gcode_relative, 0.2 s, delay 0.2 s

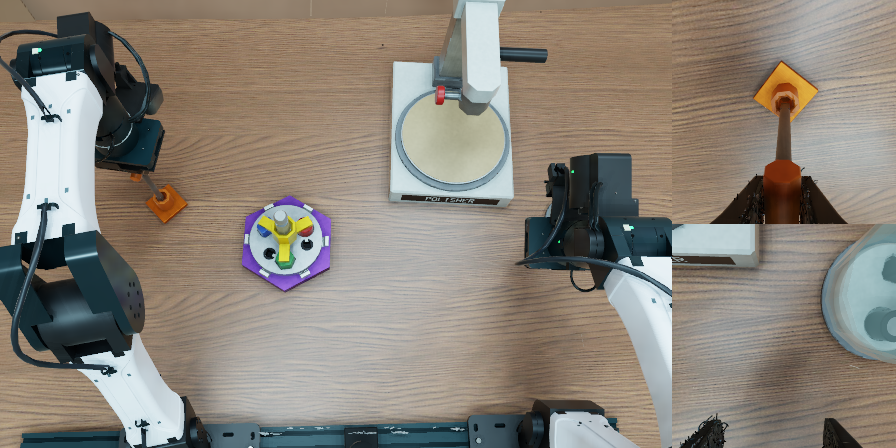R 264 -266 125, 31 -4 -95, -6 -100 2, 42. L 386 313 151, 1 0 -100, -18 -98 0, 14. Camera 26 45 903, 33 -1 -94, -3 -100 1

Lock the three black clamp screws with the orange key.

T1 G91 G1 X0.0 Y0.0 Z0.0 A0.0 B0.0 C0.0 S41.7
T2 G91 G1 X0.4 Y-0.5 Z-6.2 A0.1 B0.8 C0.1 S0.0
